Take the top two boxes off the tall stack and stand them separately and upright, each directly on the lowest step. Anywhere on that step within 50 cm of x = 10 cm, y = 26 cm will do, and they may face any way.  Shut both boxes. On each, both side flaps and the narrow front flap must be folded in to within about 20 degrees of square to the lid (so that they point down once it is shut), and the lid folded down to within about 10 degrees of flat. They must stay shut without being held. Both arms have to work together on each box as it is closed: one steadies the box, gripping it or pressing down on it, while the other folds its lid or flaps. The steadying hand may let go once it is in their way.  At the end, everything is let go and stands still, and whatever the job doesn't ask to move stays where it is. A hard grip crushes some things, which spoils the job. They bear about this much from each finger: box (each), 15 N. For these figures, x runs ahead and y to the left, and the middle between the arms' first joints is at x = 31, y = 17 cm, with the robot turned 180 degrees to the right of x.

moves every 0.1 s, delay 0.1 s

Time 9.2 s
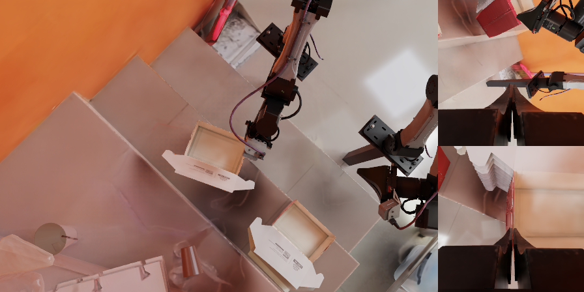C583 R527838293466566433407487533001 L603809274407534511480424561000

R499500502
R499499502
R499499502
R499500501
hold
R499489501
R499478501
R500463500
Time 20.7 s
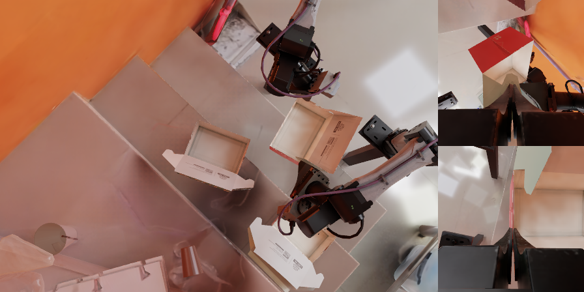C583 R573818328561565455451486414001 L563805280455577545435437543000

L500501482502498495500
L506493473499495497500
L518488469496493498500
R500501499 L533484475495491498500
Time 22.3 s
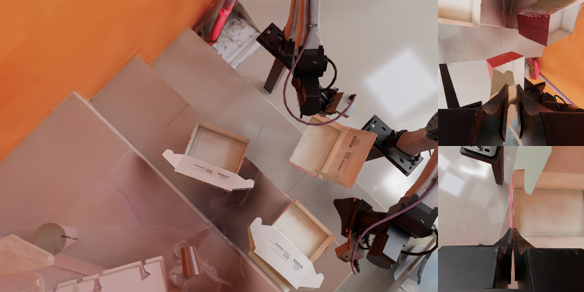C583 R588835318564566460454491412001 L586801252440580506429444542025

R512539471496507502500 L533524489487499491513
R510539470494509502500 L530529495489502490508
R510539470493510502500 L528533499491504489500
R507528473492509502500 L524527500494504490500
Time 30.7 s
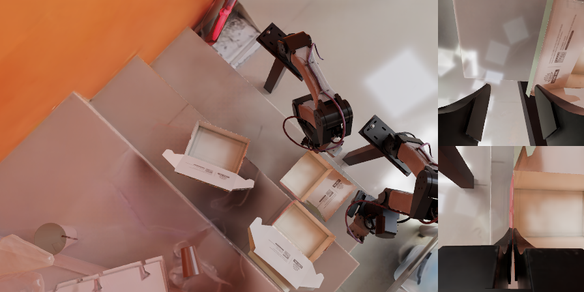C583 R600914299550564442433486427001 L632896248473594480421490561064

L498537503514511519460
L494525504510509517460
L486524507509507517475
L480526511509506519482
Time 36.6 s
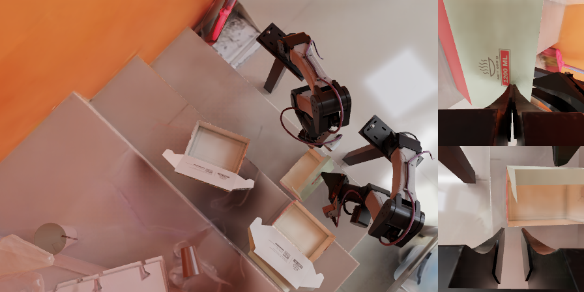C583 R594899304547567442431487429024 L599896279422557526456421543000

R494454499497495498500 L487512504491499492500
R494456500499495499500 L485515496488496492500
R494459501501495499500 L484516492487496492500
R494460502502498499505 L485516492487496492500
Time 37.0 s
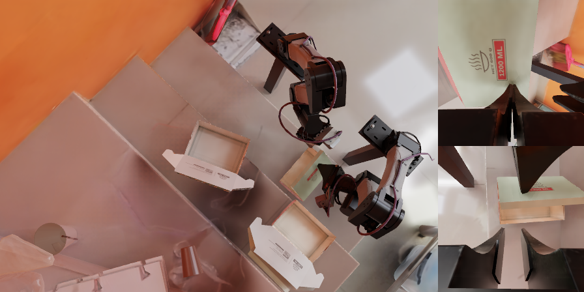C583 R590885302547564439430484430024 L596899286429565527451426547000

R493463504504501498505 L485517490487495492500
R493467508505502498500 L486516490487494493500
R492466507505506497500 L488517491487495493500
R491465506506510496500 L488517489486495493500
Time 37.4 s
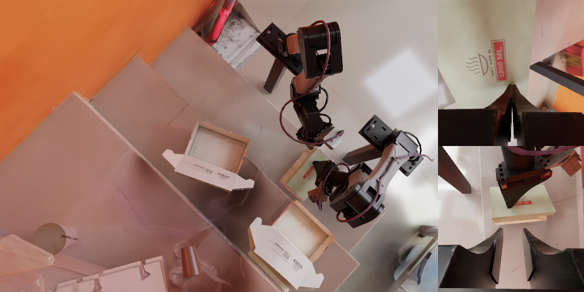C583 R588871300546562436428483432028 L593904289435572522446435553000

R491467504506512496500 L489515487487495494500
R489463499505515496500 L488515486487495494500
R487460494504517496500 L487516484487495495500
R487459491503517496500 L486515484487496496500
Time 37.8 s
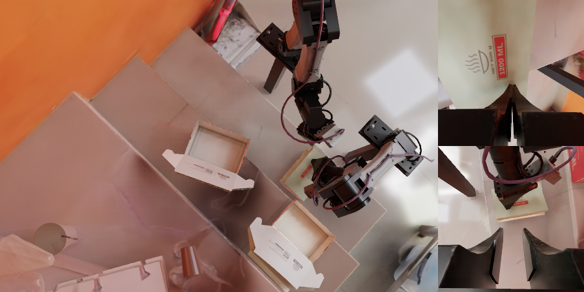C583 R586860301543563435422489438028 L593909291441579517440444557000

R484456490502519496500 L488512484488496497500
R483456491503519496500 L489510483489496498500
R483458492502518496500 L489508483490496499500
R480455492502519496505 L488506484491497499500
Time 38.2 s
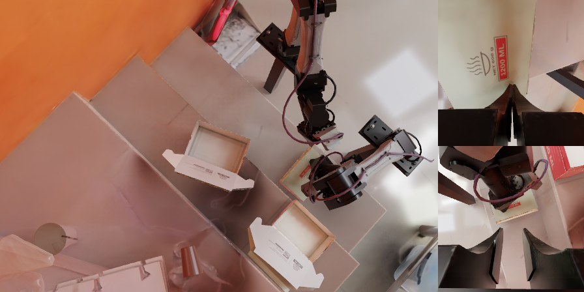C583 R583848299534563430413493451028 L592912291446583511437451560000

R478455494502519496505 L489504485491497500500
R478456494501518497500 L489503486492498500500
R473451494500520496500 L493480484493498501500
R466447496500522496500 L495457481494498501500
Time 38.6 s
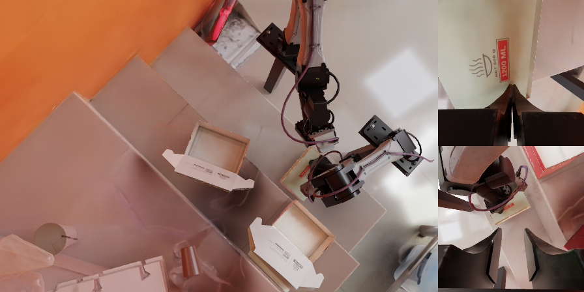C583 R578837296525564427406497466033 L592913290448585508435454561000

R462450497500522496500 L503448475494498502500
R462456500499520496500 L509453470494499502500
R464465504500518496500 L521467472497501499500
R474474505500513498500 L521481487499504497500
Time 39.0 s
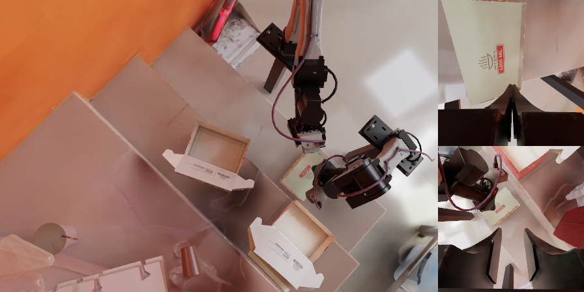C583 R567826295512564424401502486033 L592898282445583501433455559000

R473475504498512498500 L521480488500506501500
R469476504497512498500 L522478487500508505500
R461474504496515498500 L525471479500507509500
R473474502494511498500 L516476484498507508500
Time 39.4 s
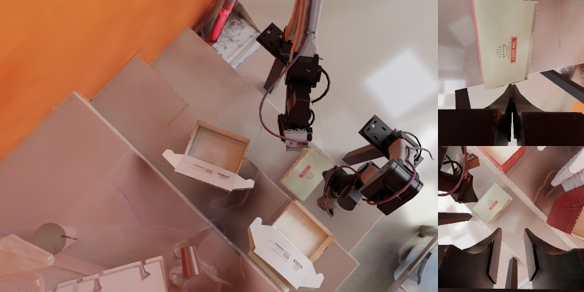C583 R557824297502568426400504500033 L601892276445583501432454557000

R475475501494510498500 L513473491499510509500
R472478501494510498500 L514469496500511509500
R464479501494513497500 L517462489500508511500
R474479499494509498500 L511469489499508509500
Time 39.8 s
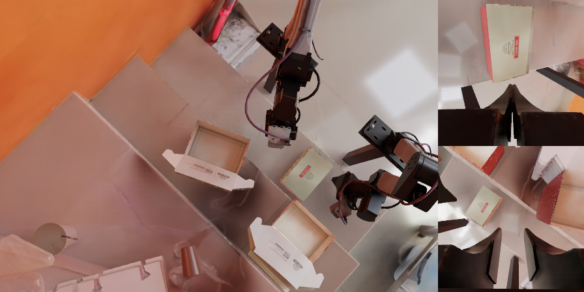C583 R546823299493568427401505514033 L607884271438579501436449558000

R477483496495508497500 L506466495500509509500
R475487493495508497500 L505461499501509510500
R469491492496510496500 L505451496500507511500
R475489492495508497500 L503460494499506510500
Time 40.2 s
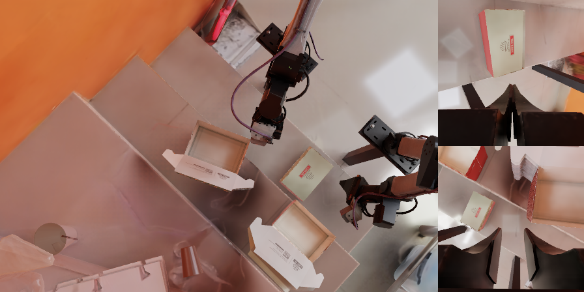C583 R537824301486569429404507526033 L610875268433574503442444559000

R480491483493505499500 L500459501500506510500
R482496475491502500500 L499456507502506510500
R478501469491503500500 L498446503501505512500
R481496473490502501500 L496455499499504510500
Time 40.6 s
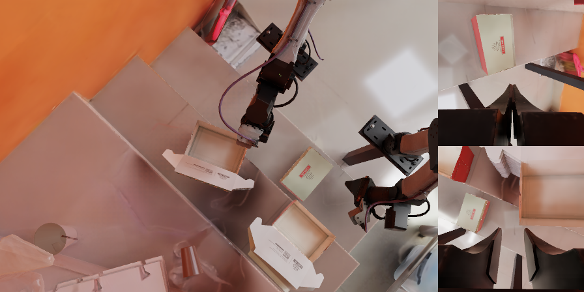C583 R531829300483572433406509534033 L611864268427569505448440560000

R488486478489501502500 L495455503500504511500
R493478482488500503500 L494453509501504511500
R495479485490499502500 L493444506500503512500
R496481487491499502500 L493452502498503511500
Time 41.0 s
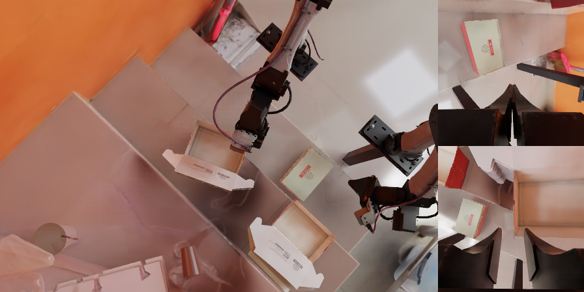C583 R528832297481571433407509536033 L611854268422563508454435561000

R497481488491499502500 L492452505500503511500
R497482489492499502500 L492451509501502511500
R498485492494500501500 L491443508500502513500
R498487495496500501500 L493452505498502511500
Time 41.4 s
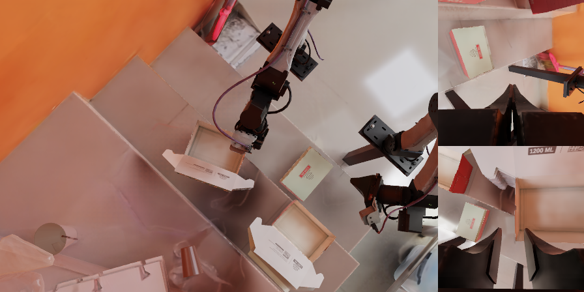C583 R527830295482568429407510535033 L609842270418556509460431561000

R498489497497500501500 L492451507499502511500
R499492498 L492449509500502512500
R500497500 L491443509499501513500
L492450507498501511500
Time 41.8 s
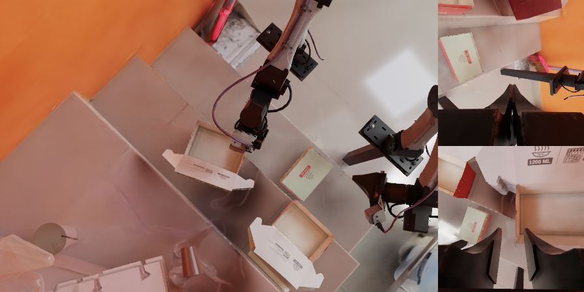C583 R527827293481566427407511534033 L607831271414549511466428560000

L493455508498501510500
L494459508499501509500
L494461507498501509500
L495463506497501509500
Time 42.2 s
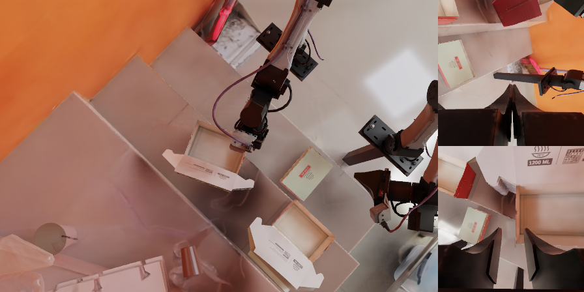C583 R527827293481566427407511534033 L605822272411543511471425559000

L495467506497501508500
L496470505497501507500
L496472504496501507500
L497473504496501506500
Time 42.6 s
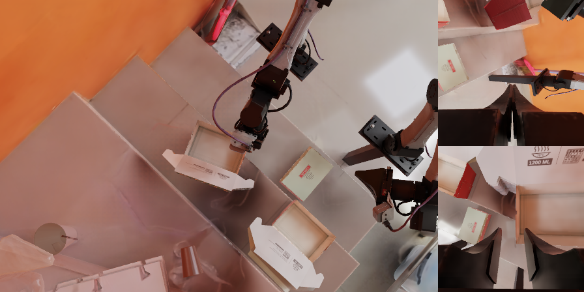C583 R527827293481566427407511534033 L605817273409540512474423558000

L497473504495501506500
L497473503495501506500
L497476503495501506500
L497479503495501505500
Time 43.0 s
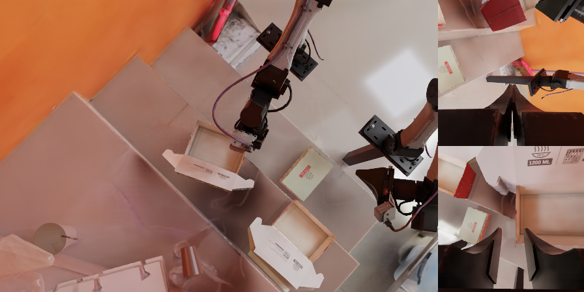C583 R527827293481566427407511534033 L604814274408538513476422558000

L498481503495501505500
L498482502495501504500
L498482502495500504500
L498483501495500504500
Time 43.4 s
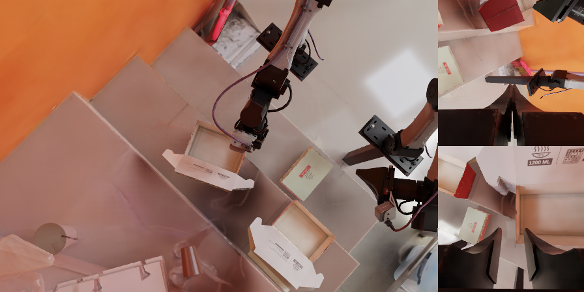C583 R527827293481566427407511534033 L604813274408537513477422558000

L498486502496500504500
L499491502498500503500
L499496501
hold
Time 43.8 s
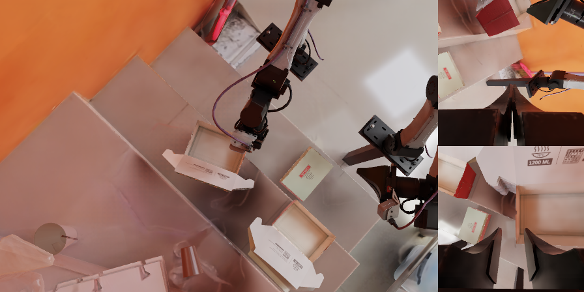C583 R527827293481566427407511534033 L603809275407534512480423561000

hold
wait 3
R500513501
R500522502
R500529502
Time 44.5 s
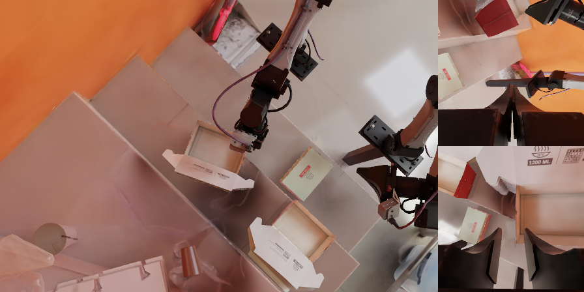C583 R527828294481566427407511534033 L603809275407534512480423561000

R499527500
R497522496
R496519495
R497518496
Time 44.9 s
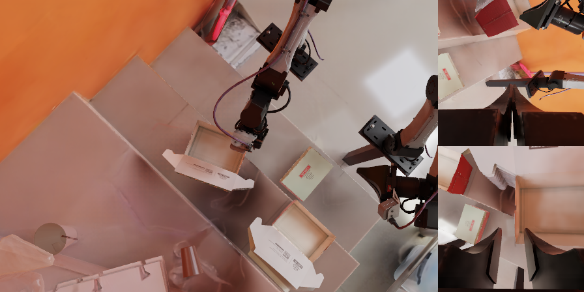C583 R527834295481567428407511534033 L603809275407534512480423561000

R497518497
R497516497
R498516498
R498516498
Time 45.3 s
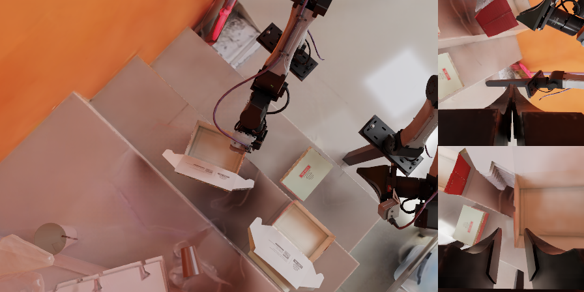C583 R527837294481566427407511534033 L603809275407534512480423561000

R498515499
R498514499
R499511499
R499511500
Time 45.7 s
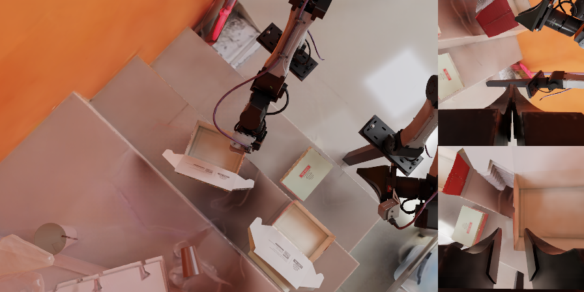C583 R527839294481565427407511534033 L603809275407534512480424561000

R499510500
R499511501
R499511501
R499511501
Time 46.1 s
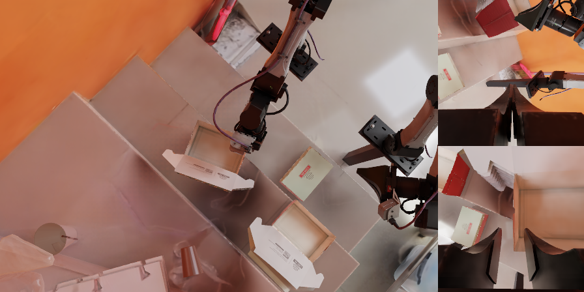C583 R527839294481565427407511534033 L603809274407534512480424561000

R499509501
R499504500
hold
hold
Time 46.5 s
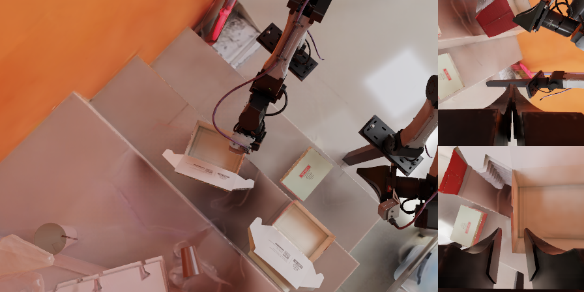C583 R527842294481566427407511535033 L603809274407534512480424561000

hold
hold
hold
R501501500500500500473
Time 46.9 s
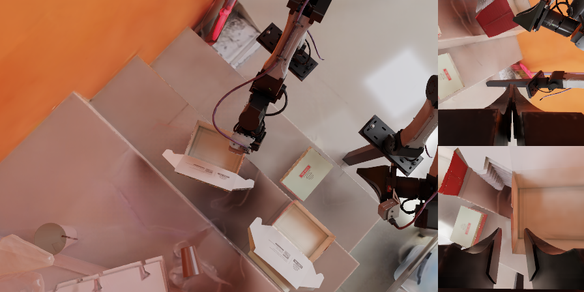C583 R527842294481566427407511535033 L603809274407534512480424561000

R501501500500500500473
R501500500500500500486
hold
hold
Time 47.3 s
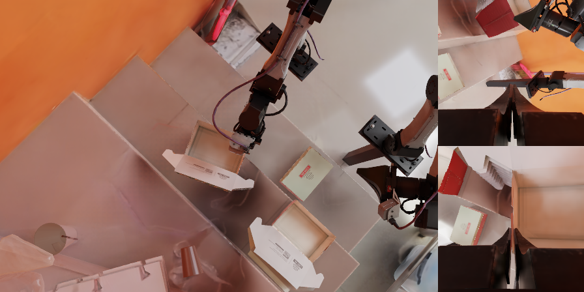C583 R527842294481566427407511535003 L603809274407534512480424561000

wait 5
R500500500503500507496
R500500500505500513500
R500500500508500519500
R498499501509501523507
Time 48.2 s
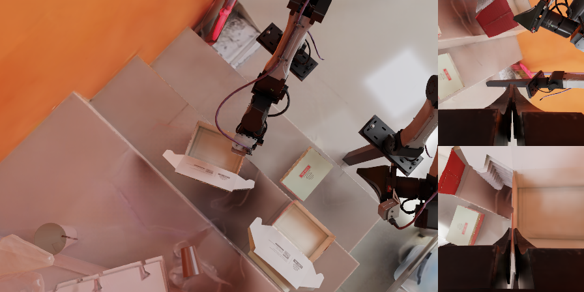C583 R527842294477566428406505534003 L603809274407534512480424561000

R497499503507501517500
R495499504504502511500
R494499504502502506500
R497499503502501504500
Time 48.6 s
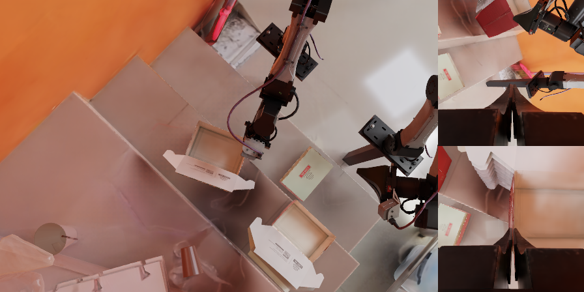C583 R527842293469566432406490533002 L603809274407534512480424561000

R497500503502501504500
R497500503502501504500
R497500503501501503500
R497500503
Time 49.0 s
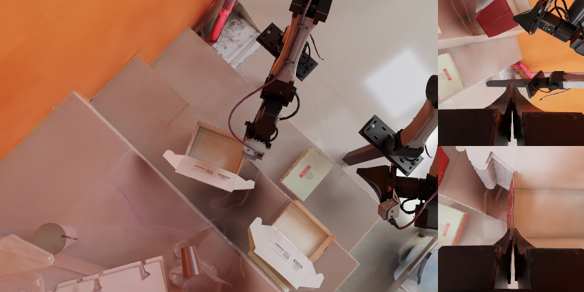C583 R527842293467566432406488533001 L603809274407534512480424561000

R498500503
R498500503
R499500503
R499500502
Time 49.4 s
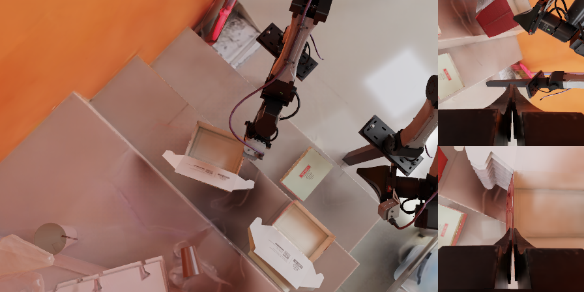C583 R527842294466566432407487533001 L603809274407534512480424561000

R499500502
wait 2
R499489501
R500478501
R500463500
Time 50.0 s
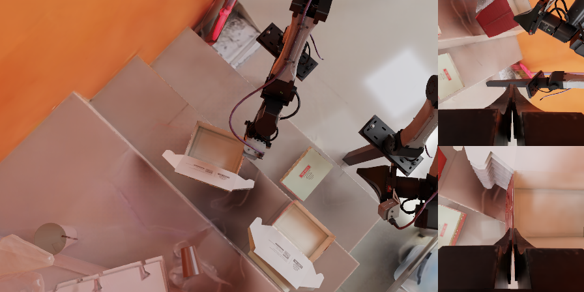C583 R527841294466566433407486533001 L603809274407534512480424561000

R499450497
R499455495
R502458498
R504462501
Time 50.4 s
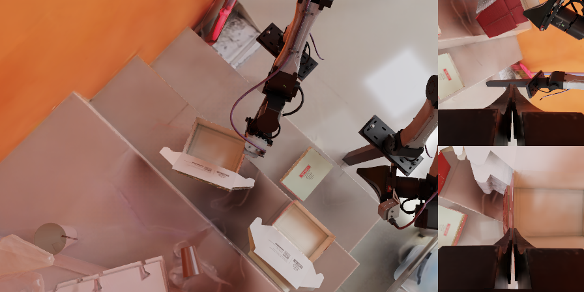C583 R526830294464565433407485535001 L603809274407534512480424561000

R506462504
R508460504
R514468516498495499500
R520474525499490499500
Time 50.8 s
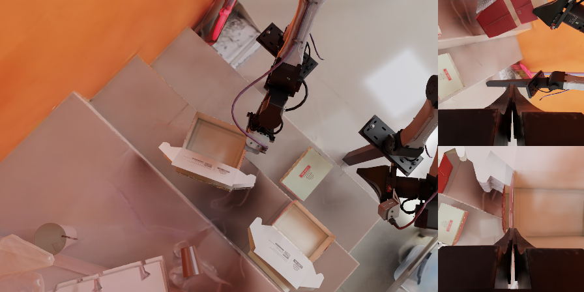C583 R527822297464566434407485535001 L603809274407534512480424561000

R520480522499489498500
R529491522500483497500
R538502523502478496500
R535506517503480495500
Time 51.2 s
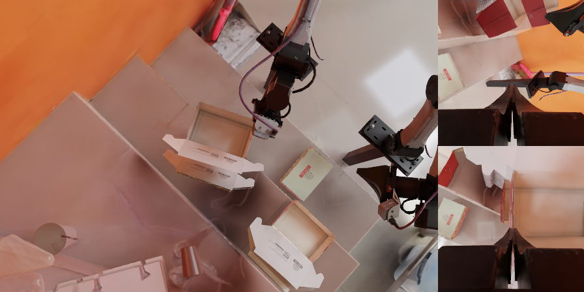C583 R531815305467563430406482528001 L603809274407534512480424561000

R538502513501478495500
R542501510500475495500
R548504511500472495500 L489503509
R549502511500471495500 L477506517500499499500
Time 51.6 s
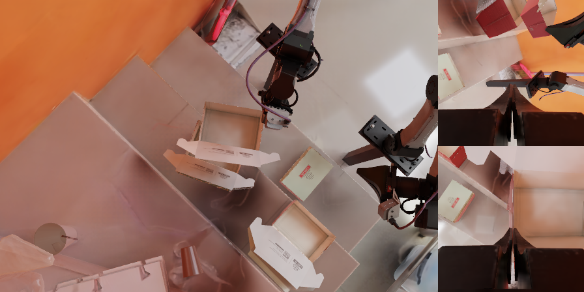C583 R539816311479565427402482512001 L603809274406534511480424562000

R540501506500476495500 L477508518
R537502506500477495500 L474509512503496500500
R535502506500478495500 L473508503505493500500
R536501506500478495500 L471510505504494499500
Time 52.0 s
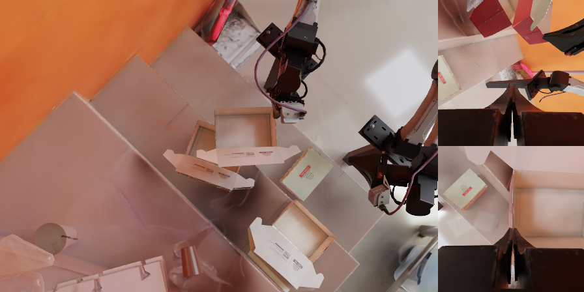C583 R547817314493566425402482493001 L597811283407534513482425564000

R530499503499483495500 L478503498502493500500
R527499502499484495500 L480501493500492501500
R524500503499486495500 L482504492500492501500
R524499502499486495500 L483506498500495501500
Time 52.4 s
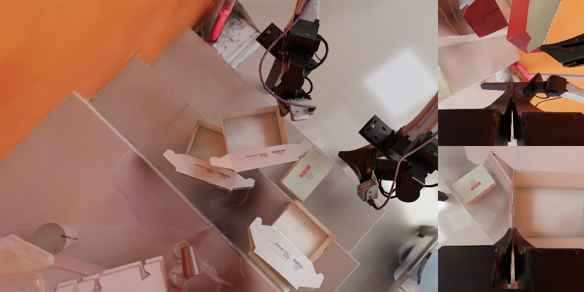C583 R552818316502566425404482481001 L591812287407535512480424561000

R524498502499487495500 L485505498499495501500
R522497501499488495500 L486503496498495501500
R521497501499488494500 L487503496497495501500
R520498502499489494500 L487504496497496502500
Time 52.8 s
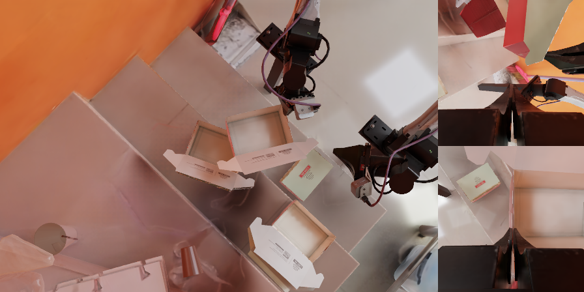C583 R555819316507567426405482475001 L588813289407535512478423560000

R521498502499489494500 L488504497497496502500
R520497502500490494500 L489504496497496502500
R518496500499491495500 L491502495497496502500
R516496500499492495500 L493501493497497502500
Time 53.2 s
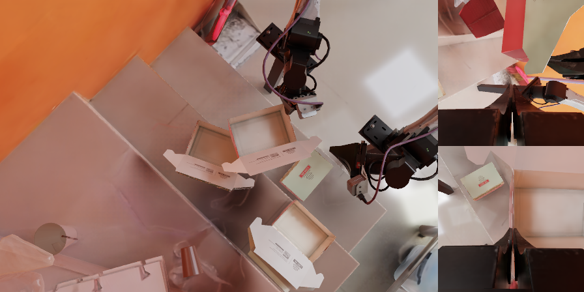C583 R557819317510567426406482471001 L586813290407535511477423560000

R515495499499493495500 L494501493497497502500
R515495499499493494500 L495501494497498502500
R515495499499493494500 L495501494497498503500
R512495499499494495500 L496501496497499502500
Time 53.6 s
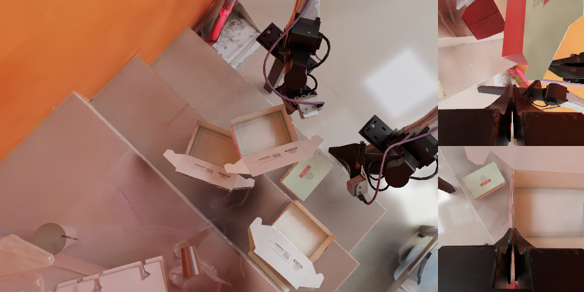C583 R558819317513567427407483468001 L585813290407535509476423560000

R509495499499496496500 L497500497
R506495498499497498500 L497498498
R503495498 L498499498
R501496498
